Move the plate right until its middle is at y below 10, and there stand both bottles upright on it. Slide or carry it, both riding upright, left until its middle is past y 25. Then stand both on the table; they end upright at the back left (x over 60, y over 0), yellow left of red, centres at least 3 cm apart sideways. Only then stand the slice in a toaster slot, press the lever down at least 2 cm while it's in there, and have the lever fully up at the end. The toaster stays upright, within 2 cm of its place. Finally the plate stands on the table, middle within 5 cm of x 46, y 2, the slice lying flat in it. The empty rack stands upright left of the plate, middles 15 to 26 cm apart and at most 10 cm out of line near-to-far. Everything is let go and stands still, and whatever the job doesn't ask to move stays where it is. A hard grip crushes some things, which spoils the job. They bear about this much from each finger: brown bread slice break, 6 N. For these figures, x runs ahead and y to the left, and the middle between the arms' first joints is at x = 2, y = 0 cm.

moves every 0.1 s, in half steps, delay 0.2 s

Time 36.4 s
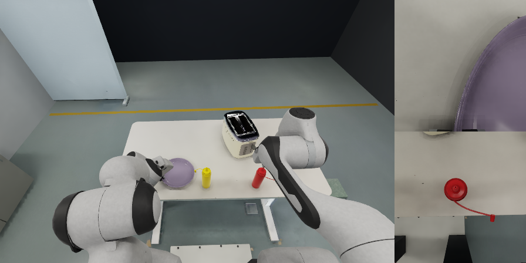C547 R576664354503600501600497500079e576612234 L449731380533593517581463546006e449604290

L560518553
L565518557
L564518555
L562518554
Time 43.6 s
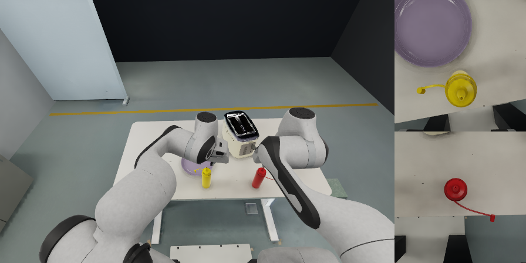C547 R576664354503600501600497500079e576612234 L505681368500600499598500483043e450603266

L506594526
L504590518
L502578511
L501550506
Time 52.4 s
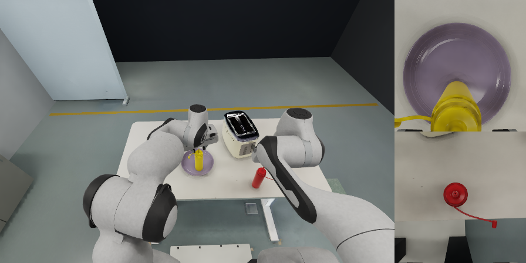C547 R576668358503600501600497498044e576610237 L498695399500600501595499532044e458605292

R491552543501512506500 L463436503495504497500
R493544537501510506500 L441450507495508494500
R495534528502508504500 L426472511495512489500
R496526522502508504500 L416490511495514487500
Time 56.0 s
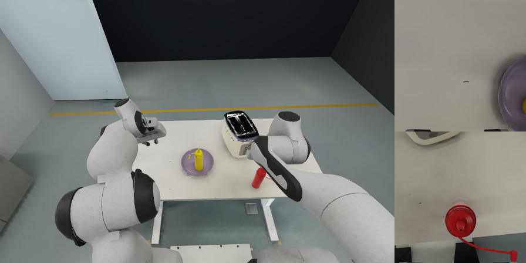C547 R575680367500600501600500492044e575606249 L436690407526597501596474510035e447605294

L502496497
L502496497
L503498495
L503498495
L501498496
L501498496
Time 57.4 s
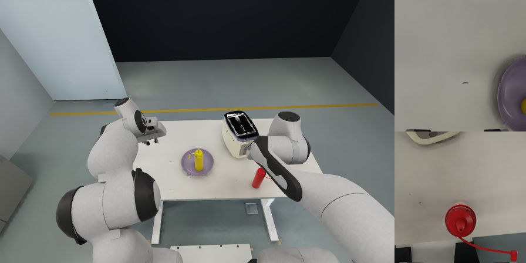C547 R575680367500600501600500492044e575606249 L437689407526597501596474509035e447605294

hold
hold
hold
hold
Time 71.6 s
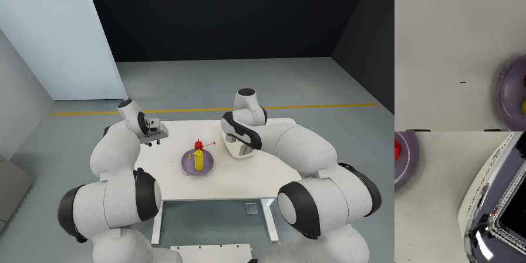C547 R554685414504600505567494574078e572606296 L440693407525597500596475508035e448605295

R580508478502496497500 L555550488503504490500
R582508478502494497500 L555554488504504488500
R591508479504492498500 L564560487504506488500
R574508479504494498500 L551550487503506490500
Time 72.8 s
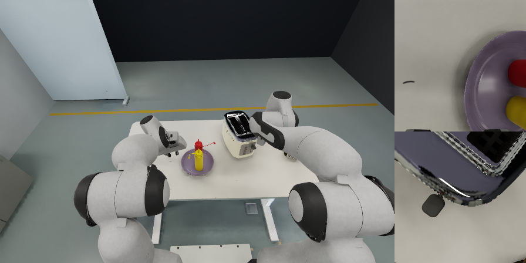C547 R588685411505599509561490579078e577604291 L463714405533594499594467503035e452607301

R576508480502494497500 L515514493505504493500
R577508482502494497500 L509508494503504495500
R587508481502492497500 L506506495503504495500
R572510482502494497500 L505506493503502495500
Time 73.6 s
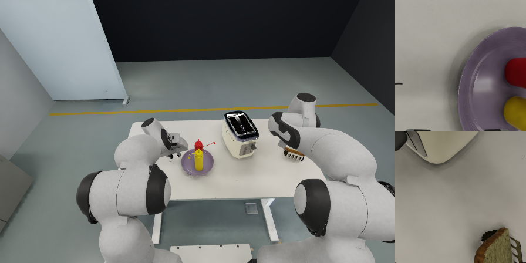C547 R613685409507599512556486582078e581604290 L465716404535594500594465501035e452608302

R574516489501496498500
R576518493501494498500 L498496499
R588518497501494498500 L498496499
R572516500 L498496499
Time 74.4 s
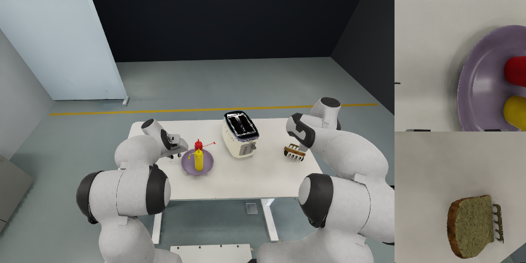C547 R634687405508599515552483584078e584605292 L465717404536593500593464501035e452608302

R538540505
R531532505
R521528505
R515526506
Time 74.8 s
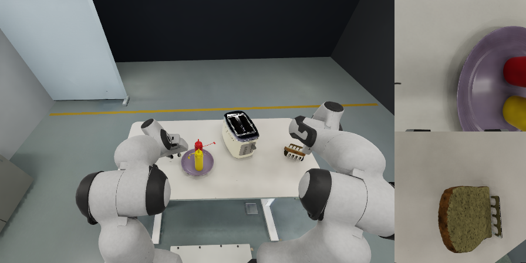C547 R640693405508599515550483585078e586606295 L465716404536593500593464501035e452608302

R511526505
R509528504
R510530503
R512528501
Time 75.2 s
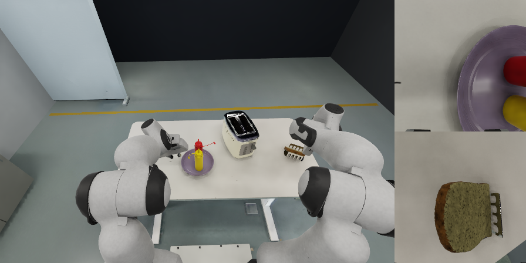C547 R641695406508599515550483585078e586607296 L465716404536593500593464501035e452608302

R510524500
R508518499
R507514497
R506512499
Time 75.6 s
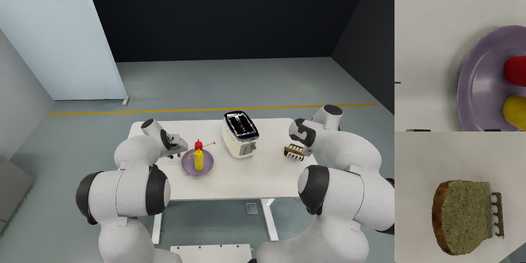C547 R641697406508599515550483585078e587607298 L465716404536593500593464501035e452608302

R504512498
R501510498
R501506498
hold
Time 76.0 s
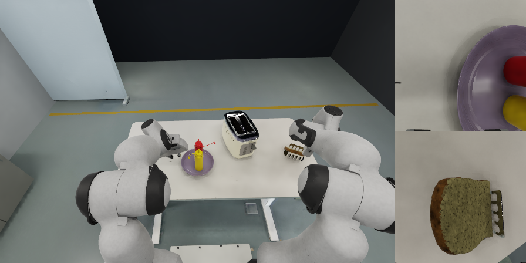C547 R642698406508599515550483585078e587607298 L465716404536593500593464501035e452608302

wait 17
L505510503
L507520507
L518546516
L525568523
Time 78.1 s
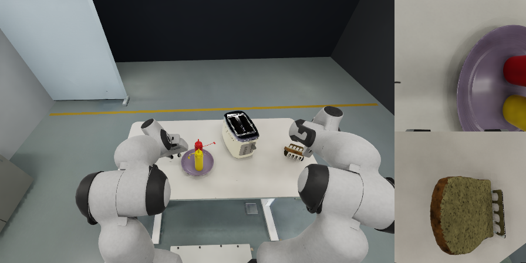C547 R642699406508599515550483585078e587607299 L465716404536593500593464501035e452608302

L526572526
L523576526
L520570527
L520560527
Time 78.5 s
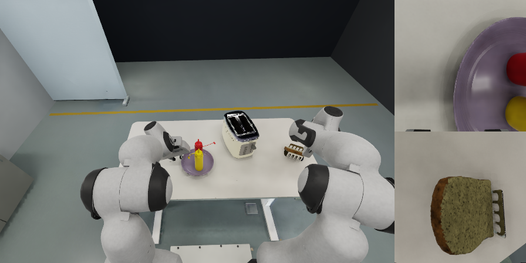C547 R642699406508599515550483585078e587607298 L468722403536593498593464501035e453609305

L517552527
L514540525
L511534525
L511532525
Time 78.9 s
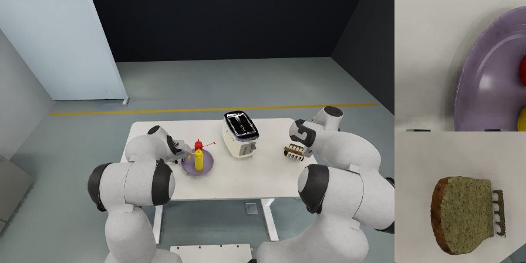C547 R642699406508599515550483585078e587607298 L470729404536593498593464501035e454611310

L511532525
L513532524
L510526524
L508522523
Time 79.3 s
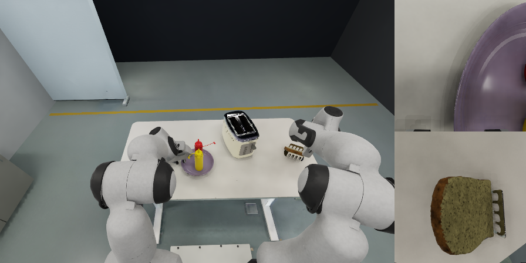C547 R642699406508599515550483585078e587607298 L471732404537593498593463501035e455612312

L505518523
L505516523
L505516523
L505516523
L504516518504500501465
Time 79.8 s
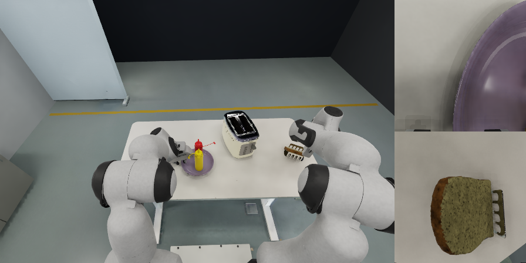C547 R642699406508599515550483585078e587607298 L472733404537593498593464501035e455613313

L503512512502500501465
L500508507500500500481
L498504503500500500492
L497506498499500502492
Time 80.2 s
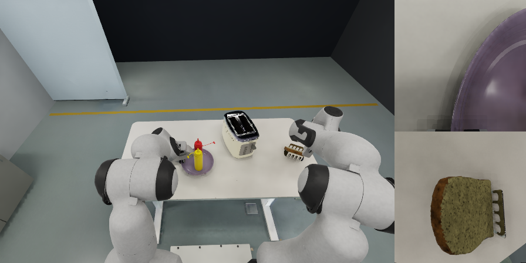C547 R642699406508599515550483585078e587607298 L473734407536593500593464500008e456614314

L497506498499500502492
L497504498
L497500498
L497498498
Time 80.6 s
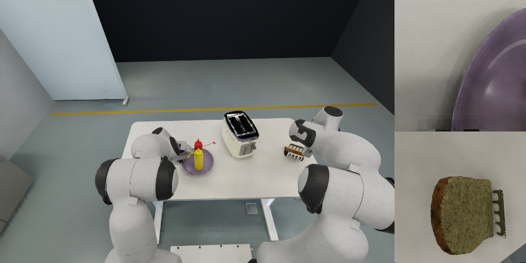C547 R642699406508599515550483585078e587607298 L473734407536593500593464500008e456614314

L497494498
L497494498
L497494498
L497494498
L497494498
L497494498
L497494498
L497494498
L497494498
L498494496
L500496497
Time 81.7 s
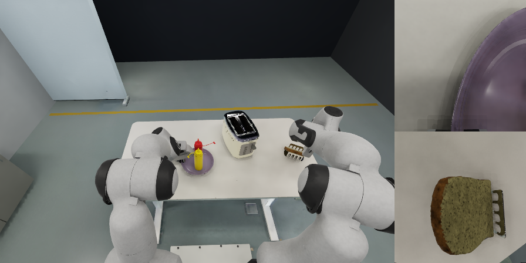C547 R642699406508599515550483585078e587607298 L472734407536593500593464500008e456614314

L501496496
L501496496
L501496496
L501496496
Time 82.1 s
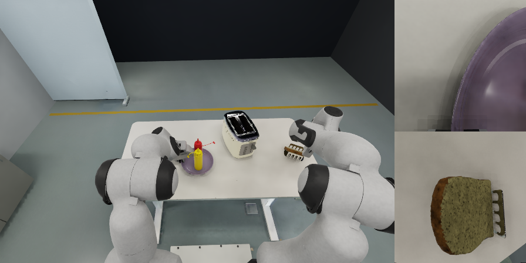C547 R642699406508599515550483585078e587607298 L472734407535593500593465500008e456614314

L501496496
L500496497
hold
hold
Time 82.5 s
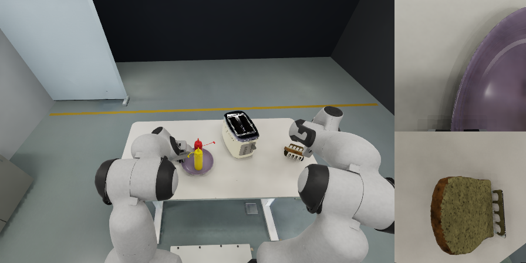C547 R642699406508599515550483585078e587607298 L472734407536593500593464501008e456614314

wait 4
L492502497
L485502497
L465502494
L445502490
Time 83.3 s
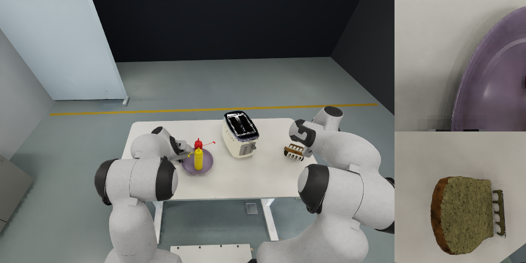C547 R642699406508599515550483585078e587607298 L472733407536593500593464501008e456613314

L425502488
L412502486
L407502482
L408504484
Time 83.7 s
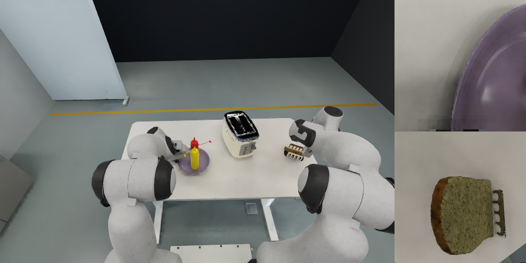C547 R642699406508599515550483585078e587607298 L463733406535594500594465503008e453613313

L411504483
L413504484501506498493
L414504485501506498493
L413504487501506498493
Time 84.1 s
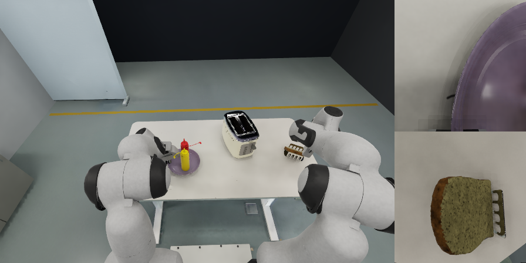C547 R642699406508599515550483585078e587607298 L450733405535594500593465503007e450613313

L417502489503506500493
L426502494503506500493
L441502497504506498493
L453502501504506498493
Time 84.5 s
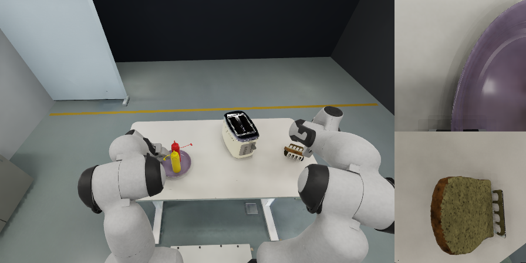C547 R642699406508599515550483585078e587607298 L437733402535594499594465504007e447613313

L460504504503506500493
L467504506501506498493
L471504509501508498493
L473506510503508500493
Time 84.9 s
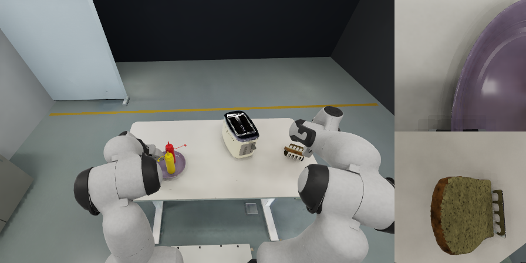C547 R642699406508599515550483585078e587607298 L430733400535594500593465504007e445613312

L477508511503508500493
L477510511503506500493
L476512510501506498493
L477512511501506498493
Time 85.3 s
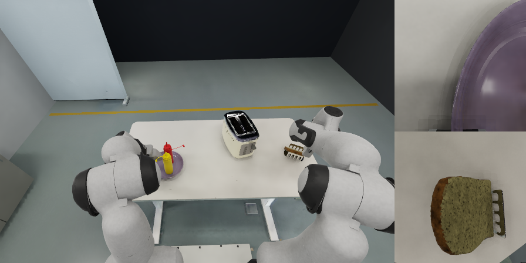C547 R642699406508599515550483585078e587607298 L427733400535594500593465503007e444613312

L482512512501506498493
L485512514503506500493
L490514515503508500493
L490514515503508500493
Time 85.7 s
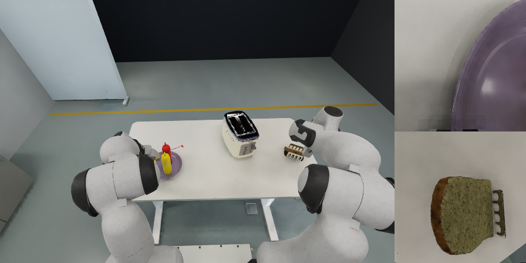C547 R642699406508599515550483585078e587607298 L425733399536593500593464504007e443613312

L492514514
L495510511
L497508508
L499504504
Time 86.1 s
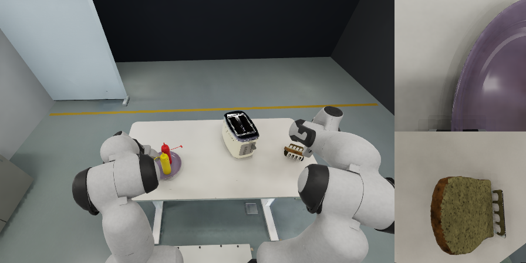C547 R642699406508599515550483585078e587607298 L424734400536593499593464500007e443613313

L502504501
L503504500
L503504500
L503504500500498500529
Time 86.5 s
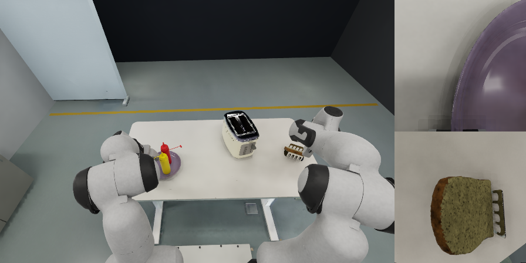C547 R642699406508599515550483585078e587607298 L423734401536593499593464500007e443614314

L503504500500498500529
L504504501500498500524
L503496502
L504490505
L504490505
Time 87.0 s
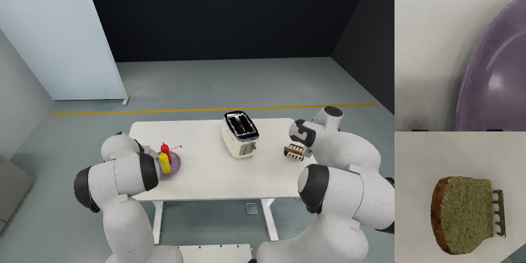C547 R642699406508599515550483585078e587607298 L423736401536593498593464500037e443615315

L503490502
L502492501
L501492498
L495478497
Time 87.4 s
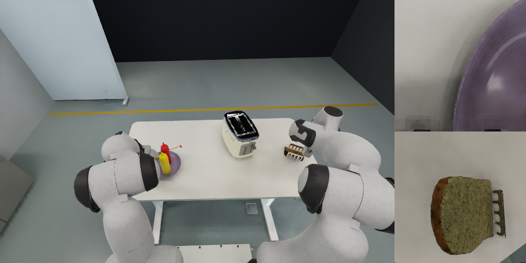C547 R642699406508599515550483585078e587607298 L424735401536593499593464500035e443615315

L491464496
L477424498
L464392496
L461364499496502502500
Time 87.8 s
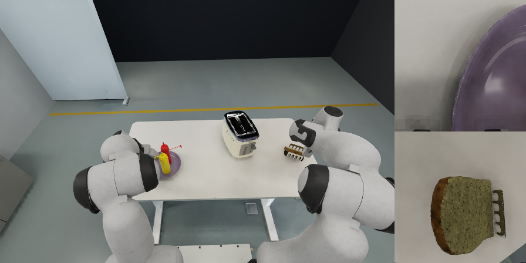C547 R642699406508599515550483585078e587607298 L423732403536593502593464500035e443613313

L462348505494502505500
L486352522493504513509
L508362540493504517509
L545384547491506526505
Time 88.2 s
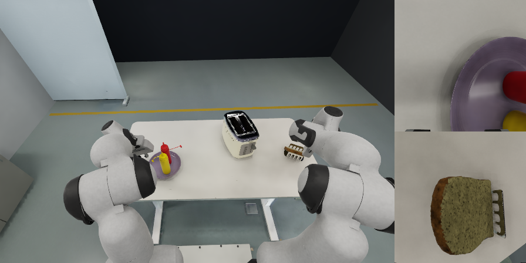C547 R642699406508599515550483585078e587607298 L418714405535594503594465499037e443610307

L575404549492508531500
L600416525492508536500
L610418500492508536500
L607420471493506534500
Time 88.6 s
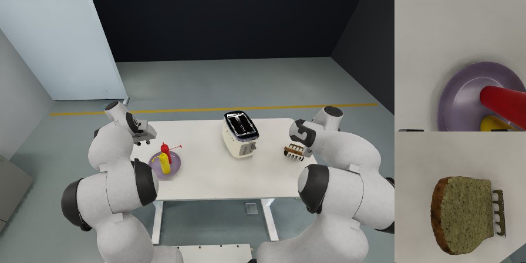C547 R642699406508599515550483585078e587607298 L425695414524597503597476496044e445608302

L598420452494506533500
L571436445495504528500
L547454445495502524500
L518478454494500515500
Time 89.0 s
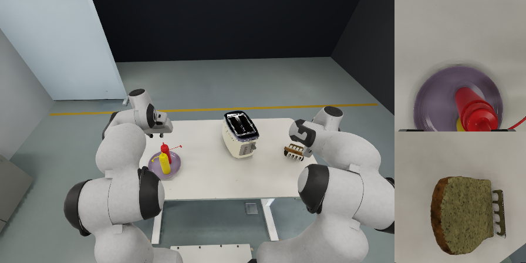C547 R642699406508599515550483585078e587607298 L444683414509600502599492492044e449606296

L497496463495498511500
L487506471494498508500
L486508475493498507500
L486508478493498507500
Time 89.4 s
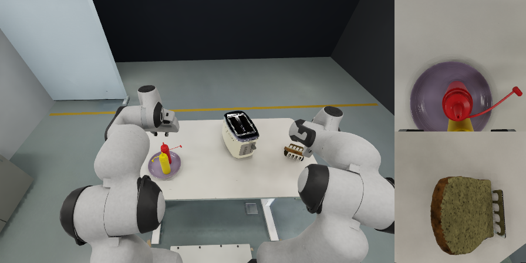C547 R642699406508599515550483585078e587607299 L449678410503600503599497490044e450604291

L485506480494498508500
L488502482495498507500
L492500487
L497498490
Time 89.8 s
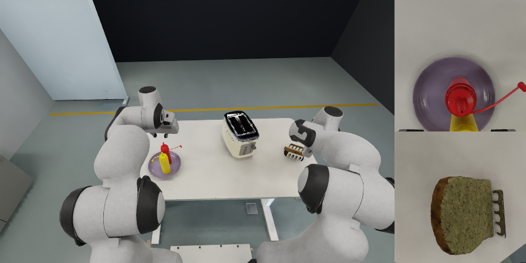C547 R642699406508599515550483585078e587607299 L448679409501600501600499491044e450604291

L500498497
hold
hold
L503502502
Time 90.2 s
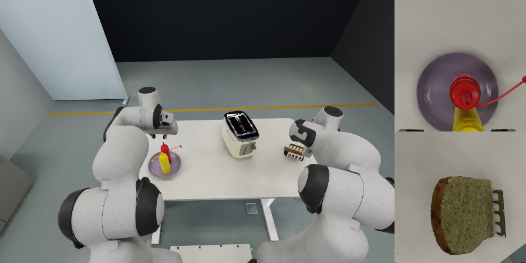C547 R642699406508599515550483585078e587607299 L447678407500600500600500492044e450604289

hold
hold
hold
hold
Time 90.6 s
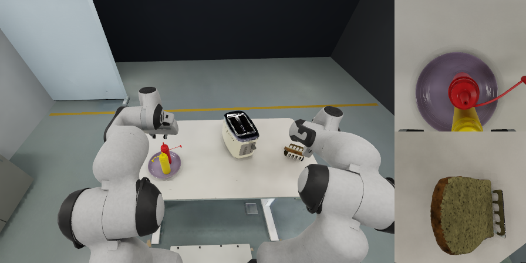C547 R642699406508599515550483585078e587607299 L448678407500600500600500491044e450604290

L501516506
L506532509
L507562515
L509584521
L509592526
L508586523
L505572521
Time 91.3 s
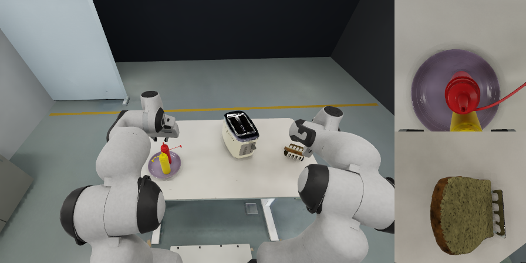C547 R642699406508599515550483585078e587607299 L448686407500600498600500491044e451604292

L503546517
L502524514505498496500
L502510514507498497500
L502504514507498497500
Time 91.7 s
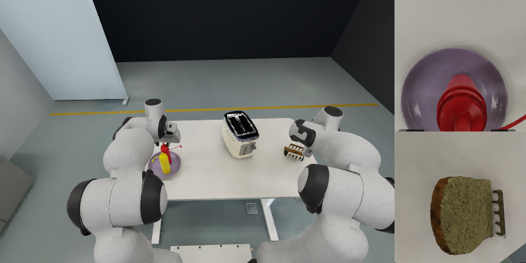C547 R642699406508599515550483585078e587607299 L449696408499600497600501491044e451606296

L503504512507498497500
L503504512
L503504510504500498460
L503504507502500497460
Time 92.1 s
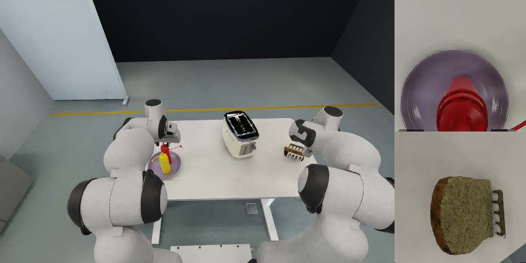C547 R642699406508599515550483585078e587607299 L449696409499600499600501492044e451606296

L502504504500500497473
L503502502500500497491
L500502503500500497491
L500502503498500499491
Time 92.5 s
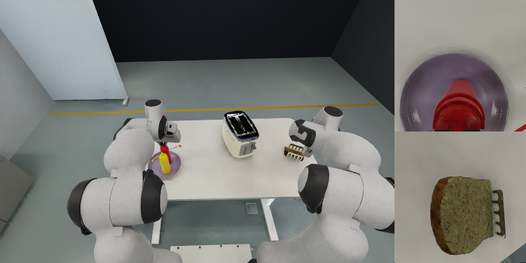C547 R642699406508599515550483585078e587607299 L449696410500600500600500492009e451606296

L500492503
L500480503
L500452503
L500426503
L498420499
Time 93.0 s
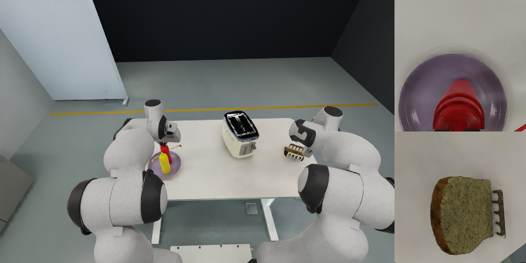C547 R642699406508599515550483585078e587607299 L449696410500600501600500492009e451606296

L499422494
L498442489
L499462487
L498476486
